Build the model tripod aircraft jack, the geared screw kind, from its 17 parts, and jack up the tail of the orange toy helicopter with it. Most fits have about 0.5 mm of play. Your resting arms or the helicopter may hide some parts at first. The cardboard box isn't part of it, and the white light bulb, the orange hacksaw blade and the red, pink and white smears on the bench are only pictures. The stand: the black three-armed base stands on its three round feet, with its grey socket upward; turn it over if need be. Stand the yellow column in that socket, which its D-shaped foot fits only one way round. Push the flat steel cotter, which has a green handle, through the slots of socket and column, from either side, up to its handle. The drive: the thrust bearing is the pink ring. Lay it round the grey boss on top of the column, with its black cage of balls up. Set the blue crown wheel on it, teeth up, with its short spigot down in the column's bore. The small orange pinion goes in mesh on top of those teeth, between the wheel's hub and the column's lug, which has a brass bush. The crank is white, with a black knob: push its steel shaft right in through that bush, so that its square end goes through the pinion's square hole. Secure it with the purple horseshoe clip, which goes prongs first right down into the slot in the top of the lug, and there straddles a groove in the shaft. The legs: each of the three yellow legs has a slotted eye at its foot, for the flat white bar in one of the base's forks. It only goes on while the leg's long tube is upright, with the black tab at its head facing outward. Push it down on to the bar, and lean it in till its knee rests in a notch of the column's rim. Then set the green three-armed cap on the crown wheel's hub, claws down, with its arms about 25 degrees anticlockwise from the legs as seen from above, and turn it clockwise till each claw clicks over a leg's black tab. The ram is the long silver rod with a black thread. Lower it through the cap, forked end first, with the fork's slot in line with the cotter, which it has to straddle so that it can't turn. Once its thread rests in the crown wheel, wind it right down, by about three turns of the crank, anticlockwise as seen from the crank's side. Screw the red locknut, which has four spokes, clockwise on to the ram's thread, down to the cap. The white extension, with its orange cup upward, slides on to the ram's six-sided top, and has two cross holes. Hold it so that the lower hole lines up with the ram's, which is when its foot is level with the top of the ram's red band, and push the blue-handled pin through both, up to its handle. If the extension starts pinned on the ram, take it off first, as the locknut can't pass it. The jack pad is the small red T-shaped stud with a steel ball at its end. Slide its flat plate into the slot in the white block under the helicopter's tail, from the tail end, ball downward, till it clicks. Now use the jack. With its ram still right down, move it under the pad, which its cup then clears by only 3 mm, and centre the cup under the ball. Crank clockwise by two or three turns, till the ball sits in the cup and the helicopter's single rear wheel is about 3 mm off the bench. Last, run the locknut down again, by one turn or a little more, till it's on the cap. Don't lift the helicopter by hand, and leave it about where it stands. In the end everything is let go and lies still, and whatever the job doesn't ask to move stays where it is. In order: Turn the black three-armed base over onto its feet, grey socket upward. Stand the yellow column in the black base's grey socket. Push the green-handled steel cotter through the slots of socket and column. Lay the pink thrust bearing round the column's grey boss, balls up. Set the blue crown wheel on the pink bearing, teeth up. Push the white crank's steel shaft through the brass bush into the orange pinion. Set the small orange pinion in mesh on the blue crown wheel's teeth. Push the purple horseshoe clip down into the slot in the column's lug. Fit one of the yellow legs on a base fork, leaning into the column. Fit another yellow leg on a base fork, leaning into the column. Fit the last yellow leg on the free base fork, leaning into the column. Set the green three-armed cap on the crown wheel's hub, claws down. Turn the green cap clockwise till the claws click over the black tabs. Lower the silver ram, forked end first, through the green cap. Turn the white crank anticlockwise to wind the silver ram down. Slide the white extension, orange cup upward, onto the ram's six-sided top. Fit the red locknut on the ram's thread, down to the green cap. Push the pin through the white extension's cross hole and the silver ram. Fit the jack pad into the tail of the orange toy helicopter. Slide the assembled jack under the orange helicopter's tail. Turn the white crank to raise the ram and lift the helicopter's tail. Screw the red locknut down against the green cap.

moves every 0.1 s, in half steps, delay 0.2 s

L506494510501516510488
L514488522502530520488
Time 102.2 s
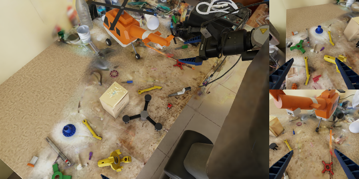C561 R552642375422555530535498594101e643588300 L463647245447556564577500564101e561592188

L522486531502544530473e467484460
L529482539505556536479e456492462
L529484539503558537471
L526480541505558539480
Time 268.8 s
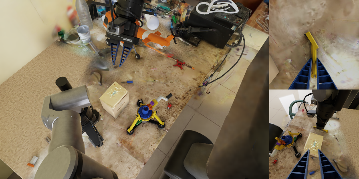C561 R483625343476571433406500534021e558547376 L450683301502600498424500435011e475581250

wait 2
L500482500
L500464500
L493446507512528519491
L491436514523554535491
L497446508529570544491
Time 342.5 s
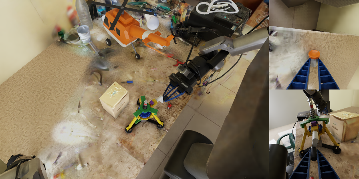C561 R530662325426526438440516578014e622592354 L394680269455587521419451532016e467574227

L513510499
L511508498
L511508498
L511510498
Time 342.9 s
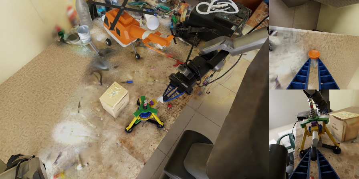C561 R530662325426526438440516578014e622592354 L394680269455587521419451532016e467574227

L510510499
L510510499
L513510499
L513510499
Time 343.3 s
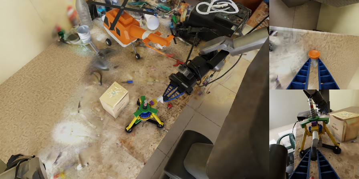C561 R531662325426526438440516578014e622592354 L395680269455587521419451532016e467574227

L511510498
L511510498
L511510498
L507506499499500499507
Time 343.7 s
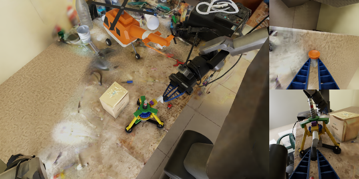C561 R531662325426526438440516578014e622592354 L394680269455587521419451532016e467574227

L501502499
L500500500500500500514
L497498503
L503492500500502500510
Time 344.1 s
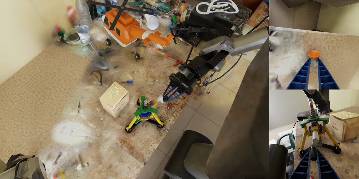C561 R531662325426526438440516578014e622592354 L394680269456587521419451532018e467573227

L509484498
L506482495499502501507
L503484492499502501506
L501490489
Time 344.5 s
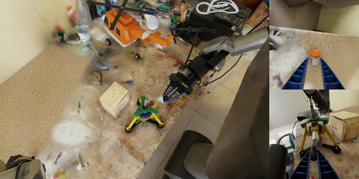C561 R531662325426526438440516578014e622592354 L395678268456587521419451531030e466571225

L498492489
L499496496
hold
hold
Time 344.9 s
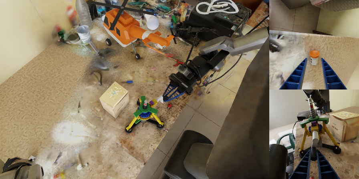C561 R531662325426526438440516578014e622592354 L395676265455587521419451532034e465568223

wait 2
L497504503486498505500
L494508502471494510500
L492510512474498510500
L490510506484500506500
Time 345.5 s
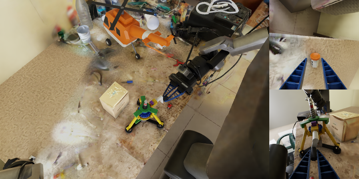C561 R531662325426526438440516578014e622592354 L395677264453587513419452533034e465569225

L490510498491500502500e512526516
L493510501e512526508
L499510499
L500506497
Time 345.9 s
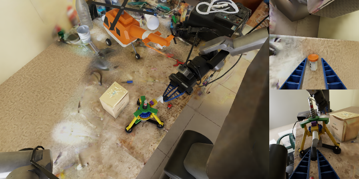C561 R530662325426526438440516578014e622592354 L393679266450587504421452539034e466572232

hold
hold
hold
hold
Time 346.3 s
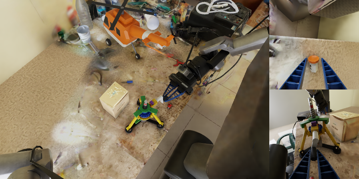C561 R530662325426526438440516578014e622592354 L392680265450587504421453538034e467574233

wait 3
L500502500
L499504501
L499506501
L499506501
hold
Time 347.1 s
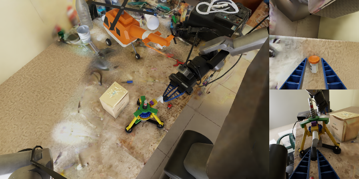C561 R530662325426526438440516578014e622592354 L392680266450587504421453538034e468575233

hold
hold
hold
L500500500501500501466
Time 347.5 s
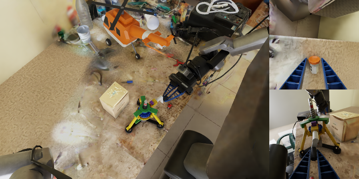C561 R530662325426526438440516578014e622592354 L392681266450587504421453538034e468576234

L500500500501500501466
L500500497499500501475
L499500496497500500475
L500500497499500499475
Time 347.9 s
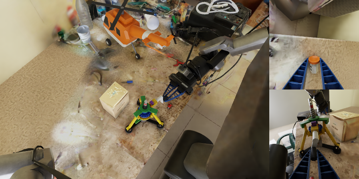C561 R530662325426526438440516578014e622592354 L392681266450586505421452537026e468576234

hold
hold
hold
hold
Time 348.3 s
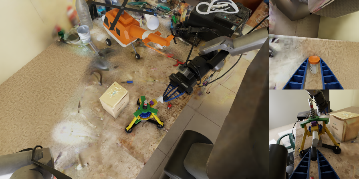C561 R530662325426526438440516578014e622592354 L392681266450586504421452538026e468576234

R494502505 L503486497
R488506513 L507472499
R480500523 L521452506508486491490
R476494530 L539444511514472480490
R477482531 L551446516522458470490
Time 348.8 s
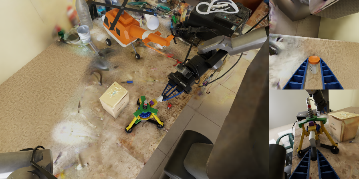C561 R529663327426526438440515578014e621593355 L394678265452587503418454535026e466571231

R481472527 L560456519526448463490
R489460518 L563460519526446461490
R492454509 L560460519526446461490
R504456496 L561462518526444461490
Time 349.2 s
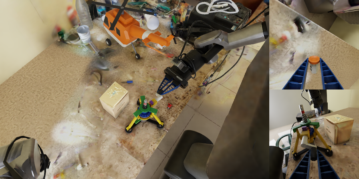C561 R525659332426526438439516578014e619591358 L406669267472596505404472500026e463562224

R513460488 L564464515524444460490
R520470477 L567468513519444459490
R524478473 L567466513519444459490e507502462
R527492468 L569468514517444459490e510504459
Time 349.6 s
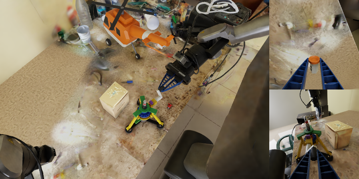C561 R526650330426526438439515578014e624586360 L420662271498599516409505458026e463558218

R529502464e530502473 L570470513515444457490
R525518467e520514469 L573470516513446454490
R520528471 L572470511510446454490
R514538482 L573472513510446454490
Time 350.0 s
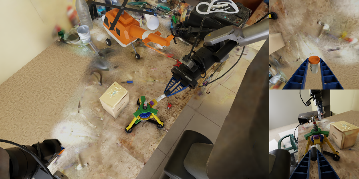C561 R531650324426526438439515578014e629585358 L435655274519593531440536428026e464558210

R509544489 L574472512507446454490
R497544503 L576474513506448452490
R487540512 L577474515506448452490
R480530523 L579476513504448451490
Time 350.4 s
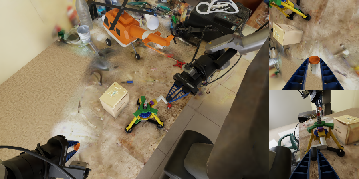C561 R533657321426526438440515578014e628589353 L450649278534581548488554416026e466557202

R476522527 L582476511503450449490e529508448
R473508532 L584476514505450448490e531510448
R471498534 L587476514503450446490
R477484531 L591478513501452443490
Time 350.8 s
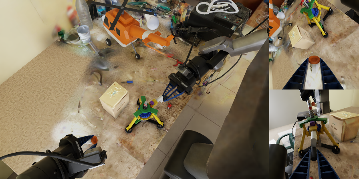C561 R529663326426526438440516578014e622593354 L466643281539566564539551424026e471558193

R480474529 L593478514501454443490
R488462519 L598478514501456443490
R492454512 L601480515501458441490
R504456499 L582484511500466452490
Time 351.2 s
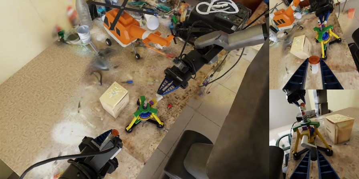C561 R526660331426526437439516578014e619593357 L482639285538550578576532443026e476558185

R512460489e536480498 L562490509499476463490
R518468478e539484490 L531494505500488482490
R523476474 L513498502500496494490e512510492
R526490469
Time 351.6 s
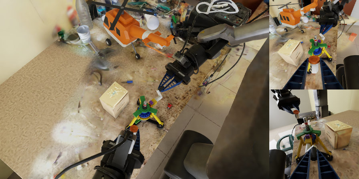C561 R526651330427526437439515578014e624588358 L499635287532538587593501465026e483562179

R529500466
R526516466
R523526469
R515538478
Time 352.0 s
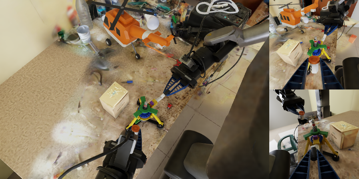C561 R531649325426526438440515578014e630586356 L499635288532537587594500466026e484563178

R511544488
R499544501
R490540509
R480532520
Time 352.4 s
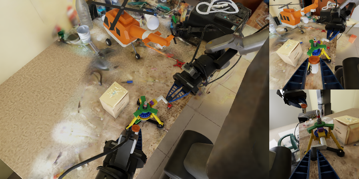C561 R533657321426526438440515578014e629590352 L500635288532537587594500466026e484563178

R476524527
R474510531
R474500534
R475486533
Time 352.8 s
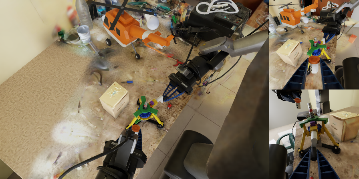C561 R530663326426526438440516578014e622594352 L500635288532537587594500466026e484563178

R477476528
R486464520e508488509
R489456515
R501456501
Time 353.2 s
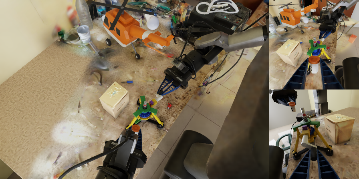C561 R525659331427526437439516578014e619593355 L500635288532537587594500466026e484563178

R509460492
R518466481
R523472474
R527486468
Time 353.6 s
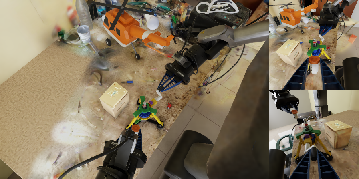C561 R526651331427526437439515578014e624589356 L500635288532537587594500466026e484563178

R529498466
R527514468
R524524470
R517536477
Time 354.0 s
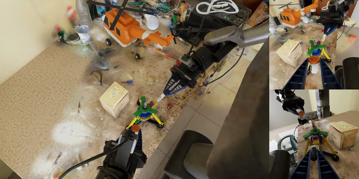C561 R530649325426526438439515578014e630586355 L500635288532537587594500466026e484563178

R512544484
R500544497
R491542508
R482534519
